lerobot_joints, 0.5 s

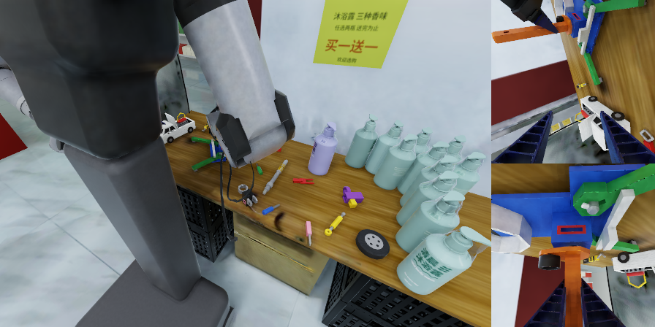R joints -12 -24 43 -91 -7 27 105, 377 -18 101, 57 43 -70, -61 80 0, 18. L joints 5 49 -81 -111 -83 64 77, 203 145 164, 86 -26 -44, -37 27 -89, 59. Camera -279 -440 585, 69 33 -64, 44 -90 1
{"right_j1.pos": -11.5, "right_j2.pos": -24.0, "right_j3.pos": 43.3, "right_j4.pos": -91.2, "right_j5.pos": -6.9, "right_j6.pos": 26.6, "right_j7.pos": 104.7, "right_grip.pos": 17, "left_j1.pos": 4.5, "left_j2.pos": 49.4, "left_j3.pos": -81.1, "left_j4.pos": -110.6, "left_j5.pos": -83.2, "left_j6.pos": 63.7, "left_j7.pos": 77.2, "left_grip.pos": 57}

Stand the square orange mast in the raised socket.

{"right_j1.pos": -11.9, "right_j2.pos": -23.9, "right_j3.pos": 43.6, "right_j4.pos": -89.4, "right_j5.pos": -7.0, "right_j6.pos": 24.7, "right_j7.pos": 104.6, "right_grip.pos": 0, "left_j1.pos": 4.5, "left_j2.pos": 49.4, "left_j3.pos": -81.1, "left_j4.pos": -110.6, "left_j5.pos": -83.2, "left_j6.pos": 63.7, "left_j7.pos": 77.2, "left_grip.pos": 58}
